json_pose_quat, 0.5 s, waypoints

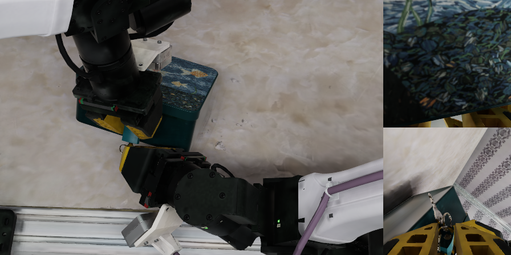R 100 33 97, 54 76 -36, -28 57 77, 12. L 129 38 110, -28 -13 -95, -27 -94 21, 23. Camera -104 -49 709, 37 1 -93, 4 -100 0
{"right": {"position": [0.100, 0.033, 0.097], "rotation": [0.324, 0.010, 0.824, 0.465], "gripper": 0.012}, "left": {"position": [0.129, 0.038, 0.110], "rotation": [0.085, 0.976, -0.151, -0.131], "gripper": 0.023}}

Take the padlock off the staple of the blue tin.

{"right": {"position": [0.100, 0.035, 0.110], "rotation": [0.267, 0.043, 0.830, 0.487], "gripper": 0.000}, "left": {"position": [0.128, 0.040, 0.118], "rotation": [0.019, 0.974, -0.108, -0.196], "gripper": 0.000}}
